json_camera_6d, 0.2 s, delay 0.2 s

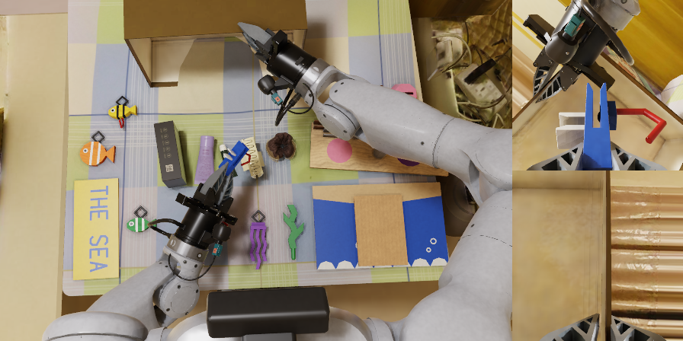R -25 -266 957, -77 -63 14, 0 -21 -98, 3. L -57 -5 983, 42 -91 5, 64 33 69, 12. Camera 1116, 0 -22 -98
{"right": {"position": [-0.025, -0.266, 0.957], "rotation": [-0.643, 0.749, -0.162, -0.001, -0.213, -0.977], "gripper": 0.003}, "left": {"position": [-0.057, -0.005, 0.983], "rotation": [0.647, 0.259, -0.717, 0.637, 0.334, 0.695], "gripper": 0.012}}

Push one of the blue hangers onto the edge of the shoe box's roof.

{"right": {"position": [-0.025, -0.265, 0.958], "rotation": [-0.642, 0.749, -0.162, -0.001, -0.213, -0.977], "gripper": 0.000}, "left": {"position": [-0.020, -0.085, 0.987], "rotation": [0.895, 0.291, -0.339, 0.275, 0.239, 0.931], "gripper": 0.000}}
